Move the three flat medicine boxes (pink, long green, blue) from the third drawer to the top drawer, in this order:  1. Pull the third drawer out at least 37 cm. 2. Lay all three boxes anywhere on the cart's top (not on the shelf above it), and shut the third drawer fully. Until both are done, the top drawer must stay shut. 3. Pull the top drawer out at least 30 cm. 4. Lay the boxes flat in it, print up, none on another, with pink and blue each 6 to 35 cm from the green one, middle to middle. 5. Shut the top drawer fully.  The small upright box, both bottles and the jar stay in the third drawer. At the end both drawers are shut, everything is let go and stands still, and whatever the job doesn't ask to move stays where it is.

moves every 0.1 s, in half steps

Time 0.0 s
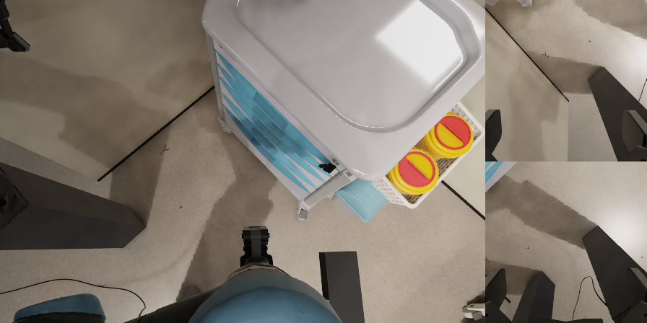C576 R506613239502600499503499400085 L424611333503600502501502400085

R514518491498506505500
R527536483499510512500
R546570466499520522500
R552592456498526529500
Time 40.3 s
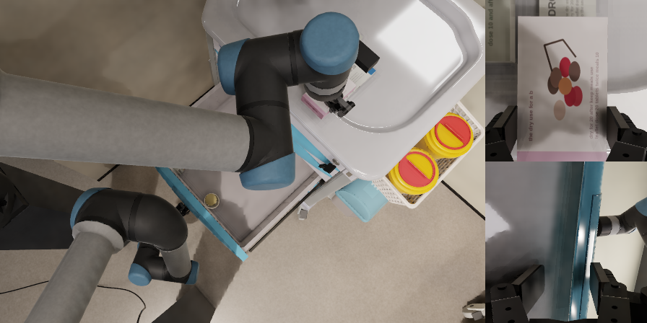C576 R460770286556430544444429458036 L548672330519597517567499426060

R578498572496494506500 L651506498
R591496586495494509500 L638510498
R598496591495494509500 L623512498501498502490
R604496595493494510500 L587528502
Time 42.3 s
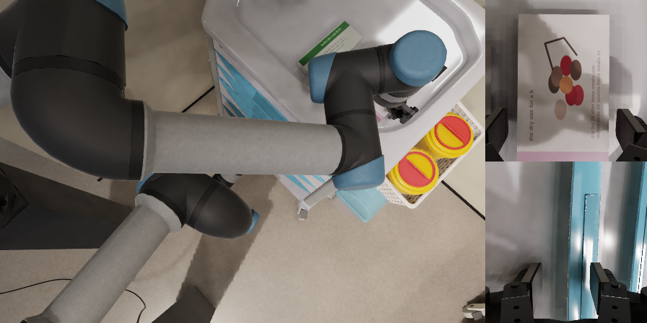C576 R520769342559441555456419461036 L579684332519597517568500427076

R507500506
R503500503
hold
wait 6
R484500485 L496474495
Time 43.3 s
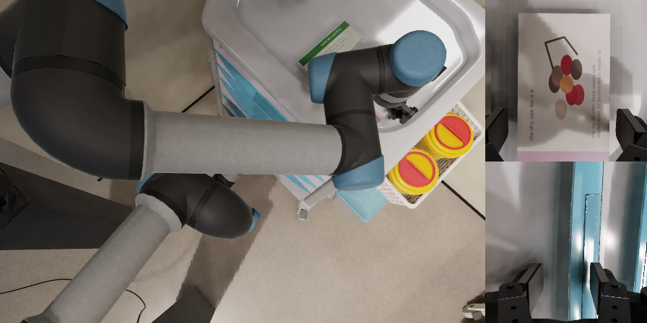C576 R521769342559441555456419460036 L579684332519597517568500427076

R468502469 L490450492
R457480460 L474438510
R458458462502500499500 L462442531
R472414478505500496500 L438466575
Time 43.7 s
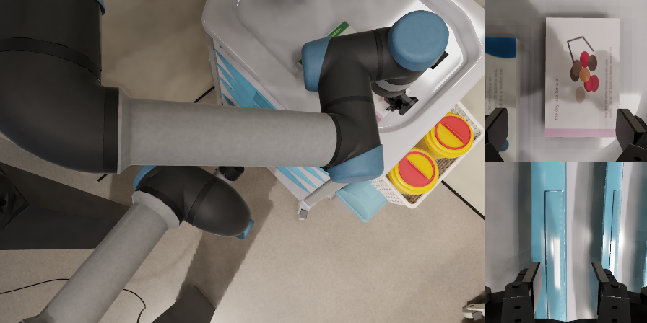C576 R514764335559441554457420459036 L574675335519597517568500427076

R487386491506500493500 L425484603
R499366503505500491500 L414498624
R501366502503500492500 L416496623
R510384511 L429498604
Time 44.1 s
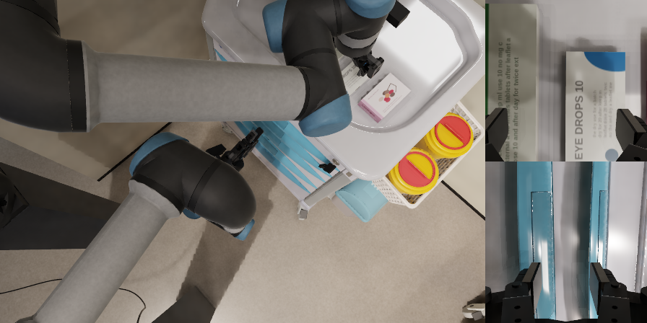C576 R514742335556437553454423456036 L559674355519597517568500427076

R518402520 L443500586
R524434524 L469512552
R523454520 L487522533
R519470518 L499518512
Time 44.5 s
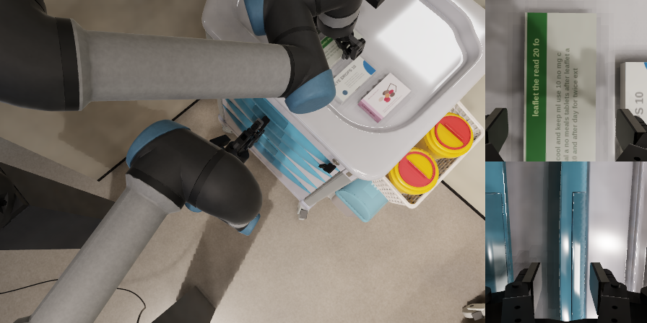C576 R518730339556436553453423456036 L553676365519597517568500427076

R519474518 L499512507
R516480515502500499487 L499504503
R512484512502500499487 L499504503
R506488508500500500487 L499504503
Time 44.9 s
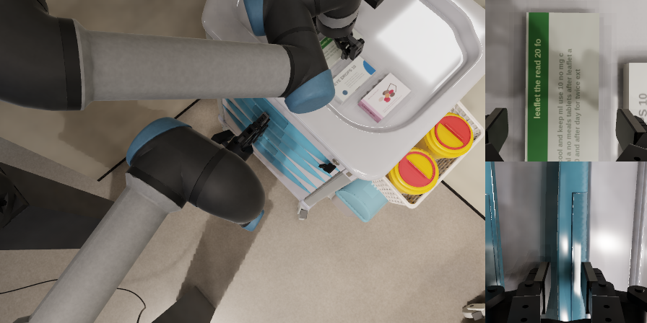C576 R520727341556436552453423456023 L553677365519597517568500427076

R505490506 L499504503
R503492503 L499504503
R503494501 L501504502
hold
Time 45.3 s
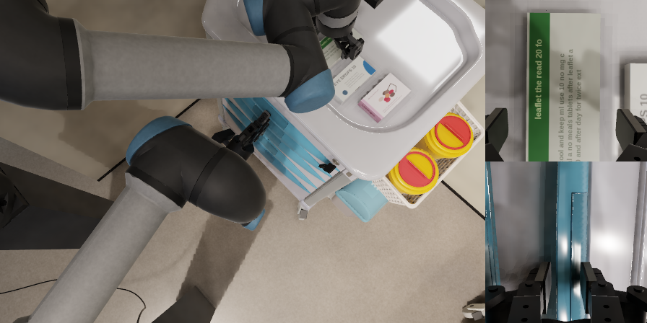C576 R521726342556436553453423456023 L553677365519597517568500427076

hold
R490498492
R481500482
R465502468
R455502459
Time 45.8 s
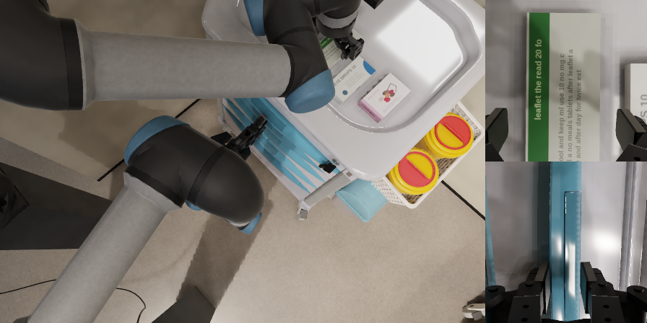C576 R517726338556436553453423456023 L553677365519597517568500427076

R448502454
R448502454
R436504444
R425504433
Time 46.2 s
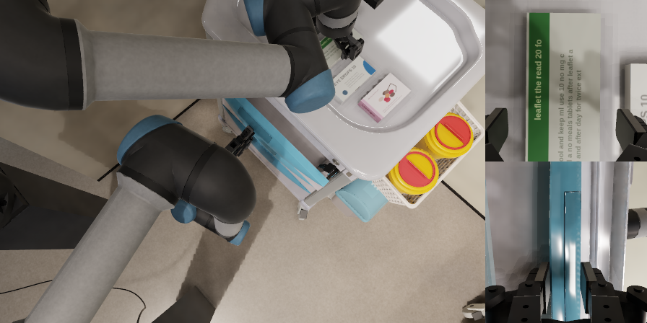C576 R507726329556436552454423456023 L553677365519597517568500427076

R409504419
R403504410
R397504407
R397504407
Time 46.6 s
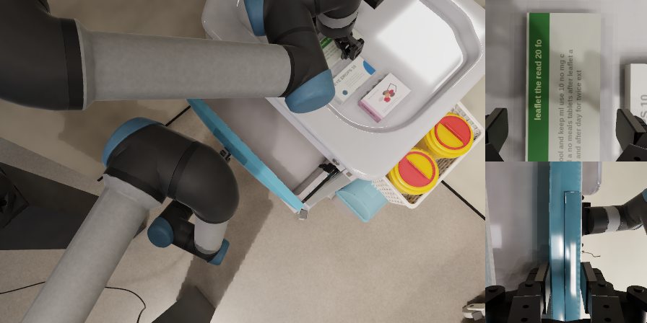C576 R490726313556436552454423456023 L553677365519597517568500427076

R397504407
R396504405
R403504410
R408504417
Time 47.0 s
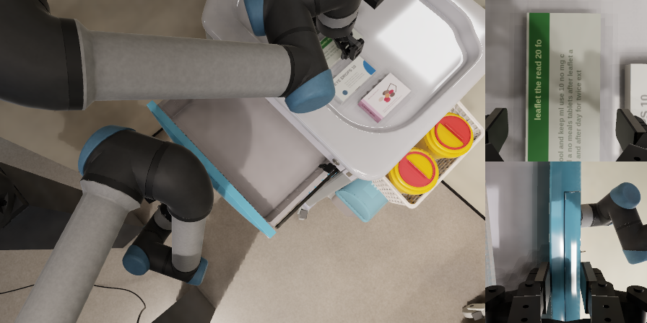C576 R472726297556436552454423455023 L553677365519597517568500427076

R426504431
R437504441
R456504458
R468504469
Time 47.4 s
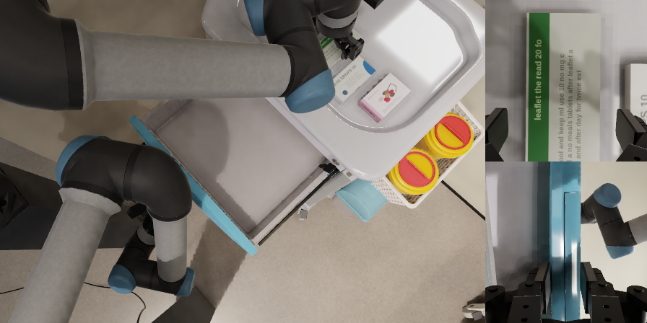C576 R463726288556436552454423455023 L553677365519597517568500427076

R483504483
R491504491
R496502495
R496502495
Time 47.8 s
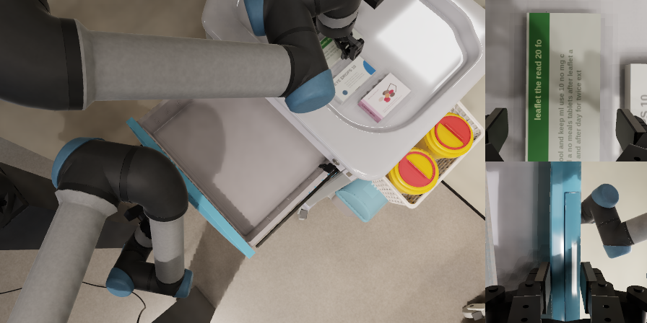C576 R461726286556436552453423456023 L553677365519597517568500427076

R498502496
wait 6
R489516490 L503514503
R477530480 L508530507
R475562479500500500513 L509542509
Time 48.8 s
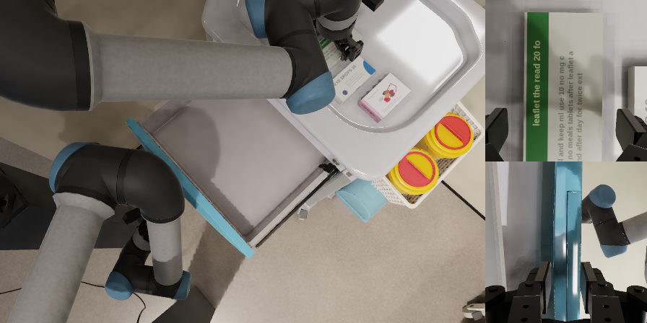C576 R458730284556436553453423456023 L554681366519597517568500427076

R481584482500500500513 L509544509
R490614492500500500513 L507530506
R494628496 L503516503
R493638499
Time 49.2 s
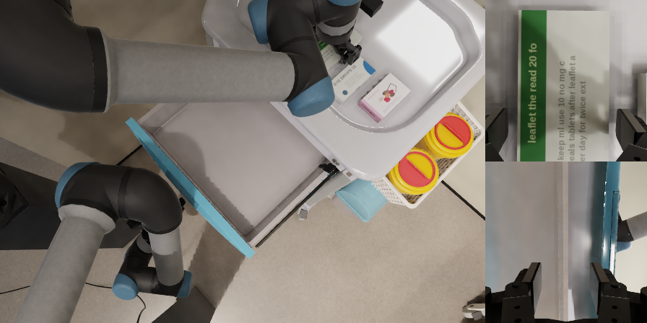C576 R456751282556436552453423456036 L555686367519597517568500427076

R490636498 L500502500
R488626497 L500498500500498500460
R486616498 L500496500500498500460
R486586498 L500496500500500500460
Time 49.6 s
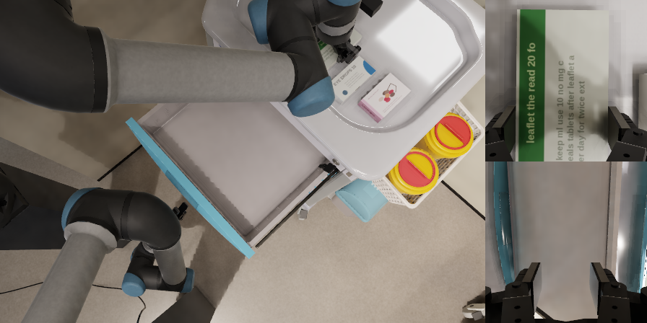C576 R454773282556436553453423456036 L555686367519597517569500427057

R488562499 L502496499500500500460
R496528500 L502498499500500500460
R498512501 L500498500500500500460
L500498500500500500460
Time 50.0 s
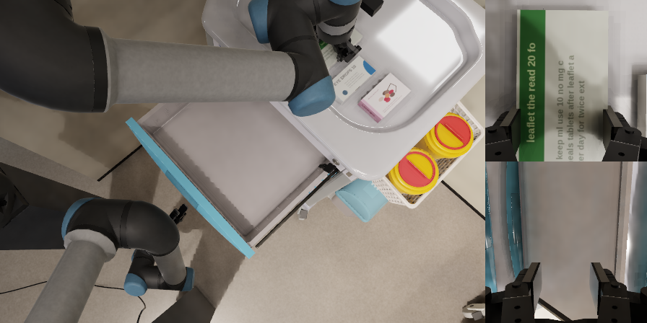C576 R453779281556436553453423456036 L555685367519597517568500427053

hold
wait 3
L496476495
L491454491
L472436473
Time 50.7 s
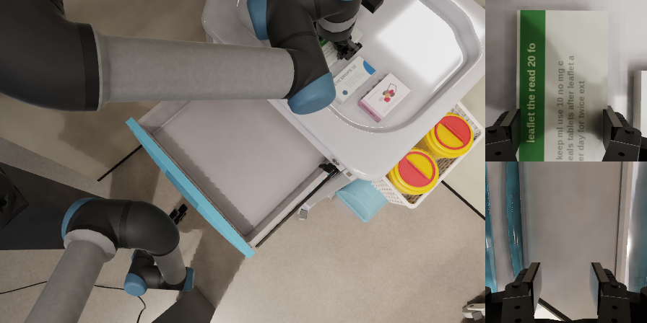C576 R453779281556436553453423457036 L554681366518597517569500427053

L456436458
L427454433
L409472419
L394484406
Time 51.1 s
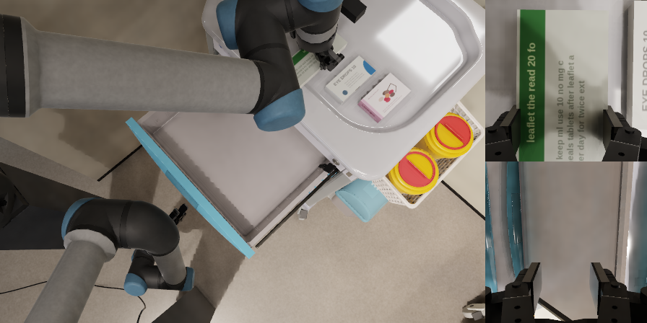C576 R453779281556436553453423457036 L540675354518597517569500427053

L394484404
L393484402
L394484404
L393492407
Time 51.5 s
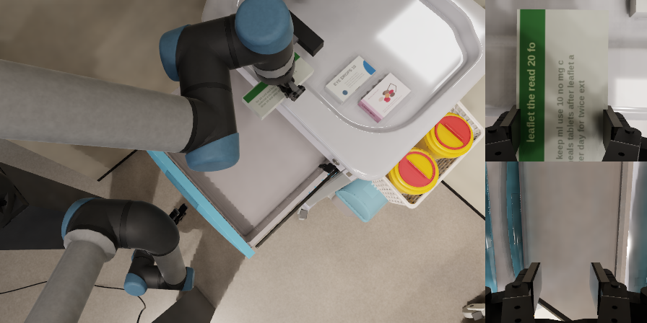C576 R453779281556436553453423457036 L520674337518597517569500427053

L391500407
L390528425
L392550442
L408586479
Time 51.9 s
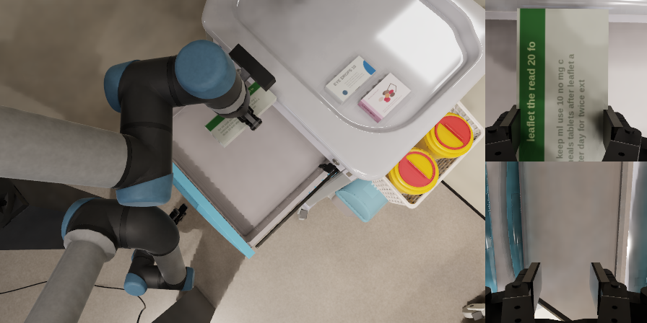C576 R453779281556436553453423456036 L499681324518597517569500427053

L423604500
L440622528
L447626538
L458626542
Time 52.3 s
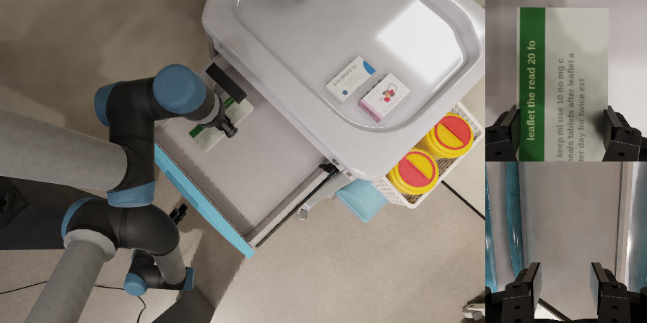C576 R453779281556436553453423456036 L489703329519597517569499427053

L460626538
L472616526
L483610515
L493582503
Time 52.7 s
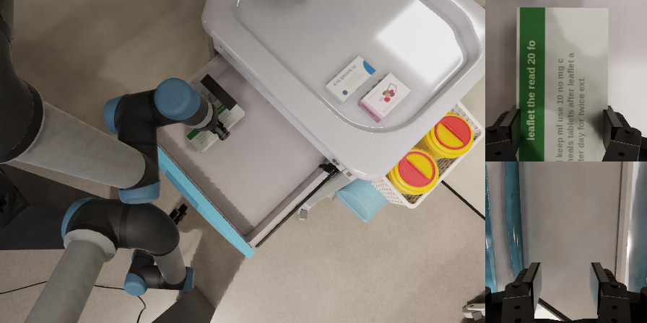C576 R453779281556436553453423456036 L484724333519597517569500427053

L496564502
L500534500
L500522500
L500506500500502500522
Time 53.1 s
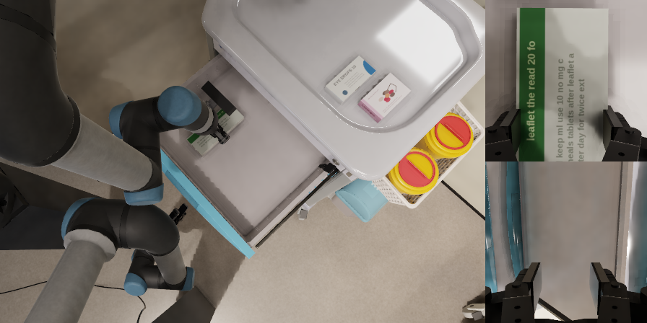C576 R453779281556436553453423456036 L484731333519597517569500427053

L500504500500502500522
L502502499500502500522
L502502499500500500517
L502500499500500500505
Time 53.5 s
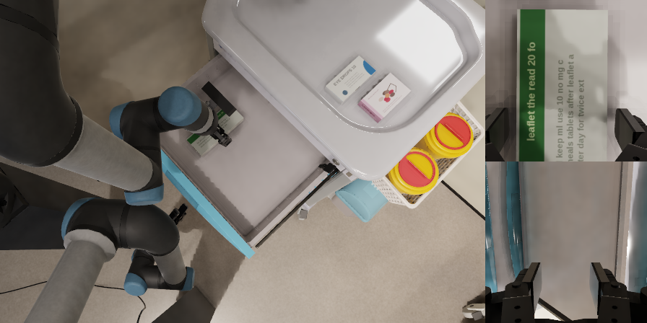C576 R453779281556436553453423456036 L484731333518597517568500427075

hold
hold
L502476499
L502454499
L505410497
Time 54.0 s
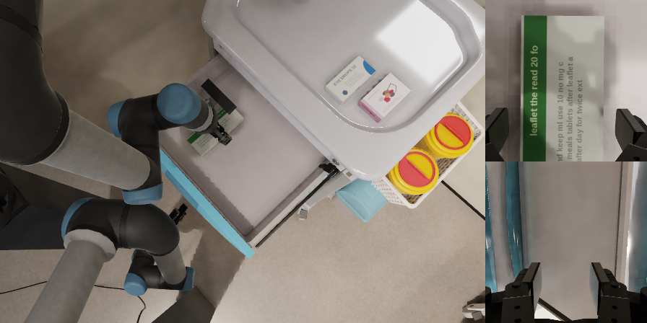C576 R453779281556436553453423456036 L484726333518597517568500427075

L508386494
L518362483
L527362472
L536360463
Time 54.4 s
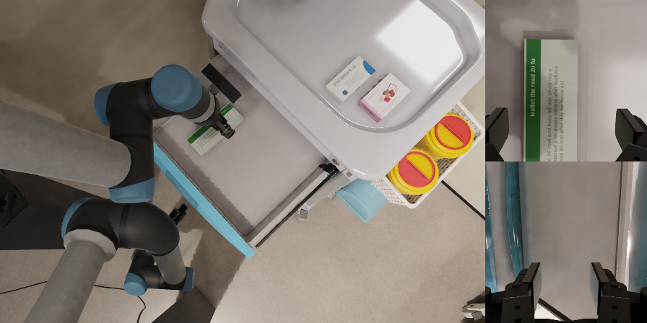C576 R453779281556436553453423456036 L487703330518597517568500427075

L542362463
L561370470
L576376478
L602400497501500497493
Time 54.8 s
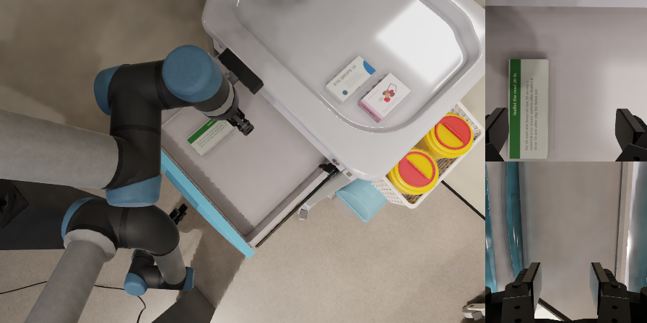C576 R453779281556436553453423456036 L496683325518597517568500427075

L617418510501500497493
L631454530501500497493
L633474540
L633494549
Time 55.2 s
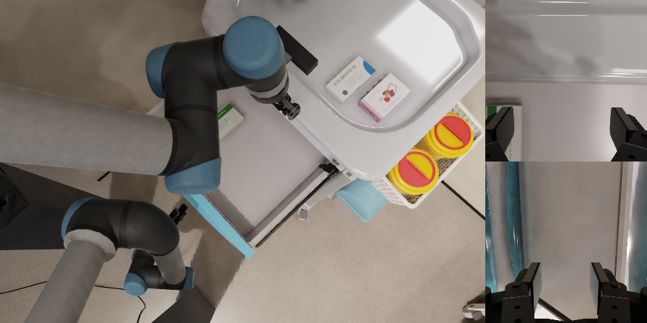C576 R453779281556436553453423456036 L522672330519597517568500427068

L633498549
L632502551
L634502550
L626502547
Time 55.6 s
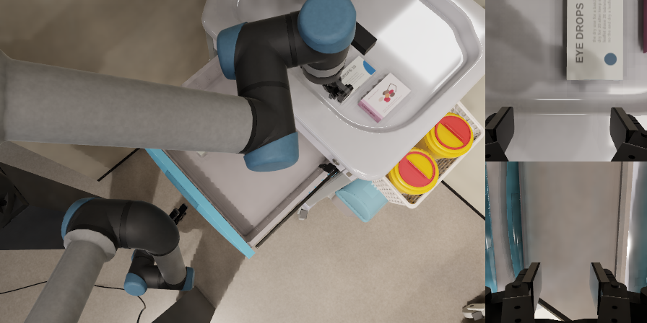C576 R453779281556436553453423456036 L544672338519597517568500427068

L617502543
L586502533
L560504525
L526504512
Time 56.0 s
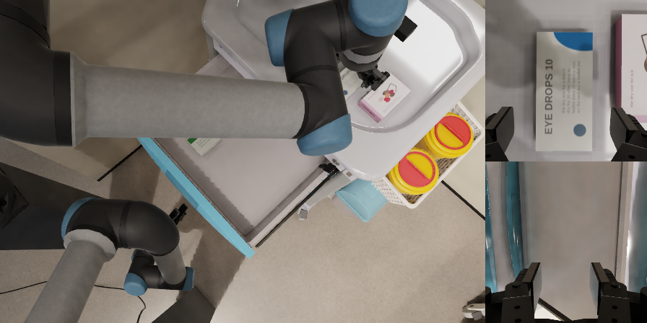C576 R453779281556436553453423456036 L562672345519597517568500427068

L511502506
hold
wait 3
L503522505
L507542510
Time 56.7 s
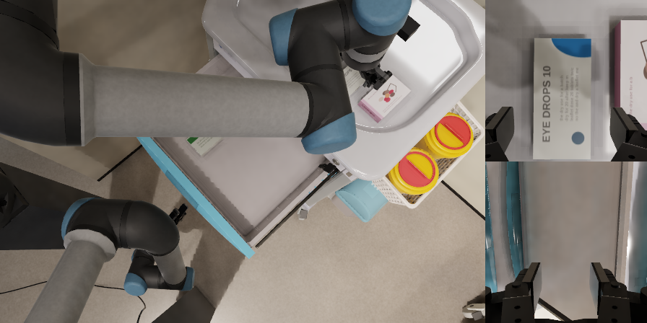C576 R453779281556436553453423456036 L563674345519597517568500427068

L510552513
L512548512
L511542510
L510540508
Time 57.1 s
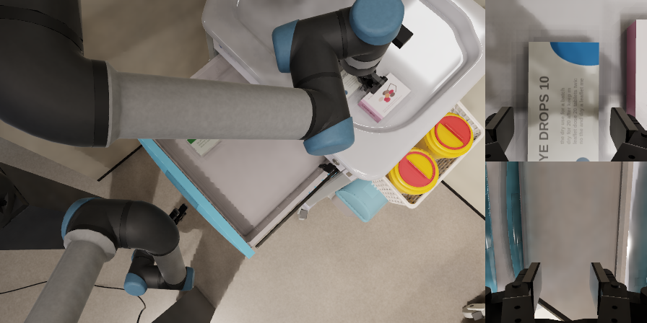C576 R453779281556436553453423456036 L565682347519597517568500427068

L507526506
L503516503
L501504502
hold
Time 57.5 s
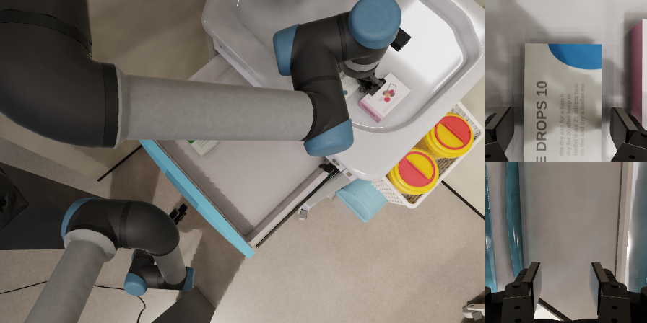C576 R453779281556436553453423456036 L566685348519597517568500427068

L501500502500498500460
L500498500500498500460
L500498500500500500460
L500498500500500500460
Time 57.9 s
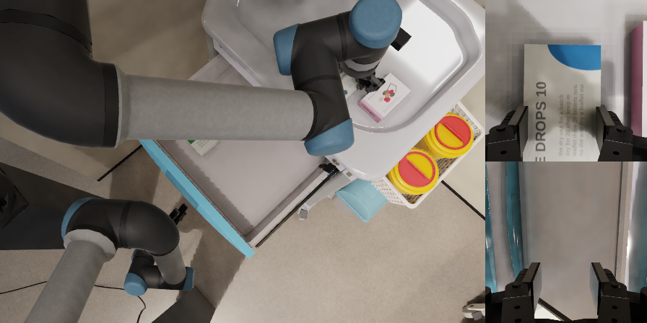C576 R453779281556436553453423456036 L566685348519597517569500427045

L500498500500500500460
L500498500500500500460
L496474495500500500460
L490450492
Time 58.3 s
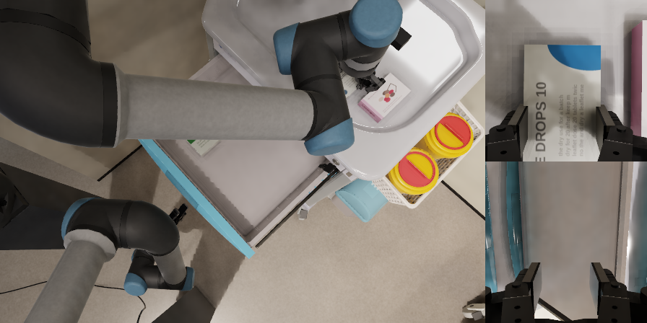C576 R453779281556436553453423456036 L565683348519597517568500427045

L464434479
L443436472
L404454459
L381472452
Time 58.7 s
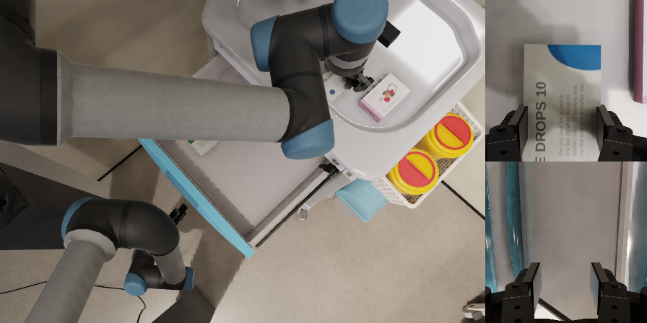C576 R453779281556436553453423456036 L552675342518597517569500427045

L360484446
L362484445
L360484446
L361484448
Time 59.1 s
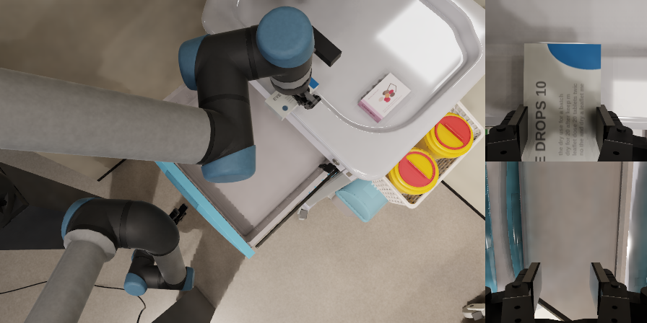C576 R453779281556436553453423456036 L526674333518597517569500427045

L365502446
L368518444
L395560450
L418588456
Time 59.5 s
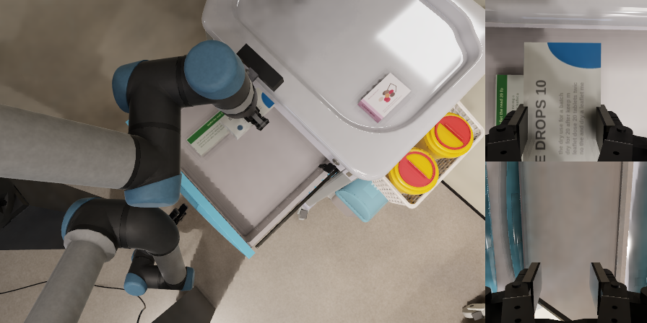C576 R453779281556436553453423456036 L504681323519597517569500427045

L459624468
L482638475
L503646483
L506644484
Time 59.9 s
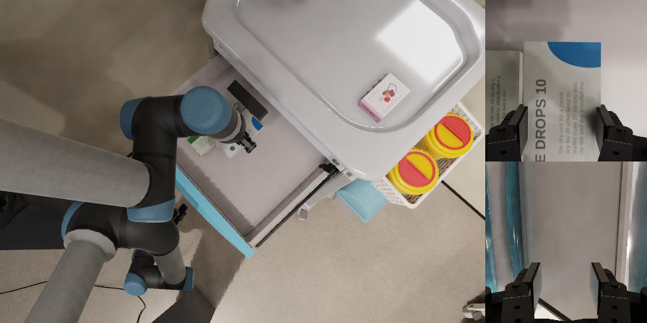C576 R453779281556436553453423456036 L500706319519597517569500427045

L504630489
L504616494500502500490
L503586497
L503568497
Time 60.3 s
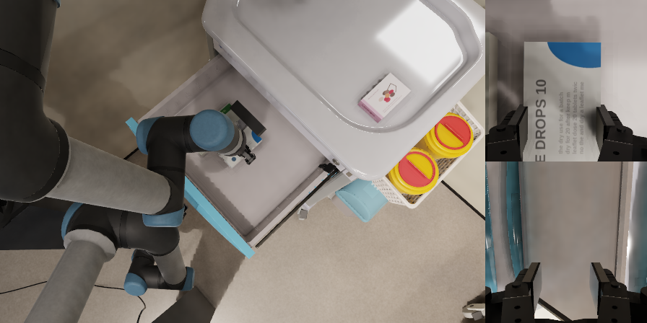C576 R453779281556436553453423456036 L501726318519597517568500427045

L501536497
L502520499
L502506499500500500523
L502504499500500500523
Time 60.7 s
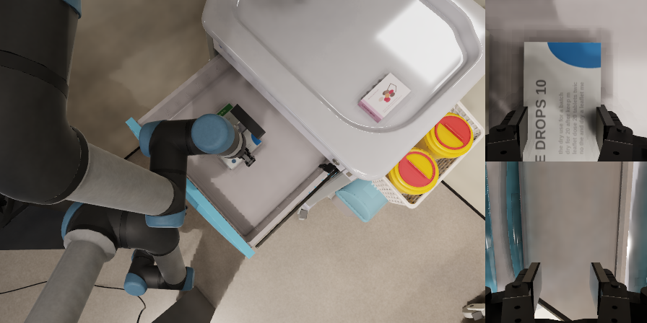C576 R453779281556436553453423456036 L501731318519597517568500427048

L502502499500500500523
L502500499500500500518
L502500499500500500506
hold
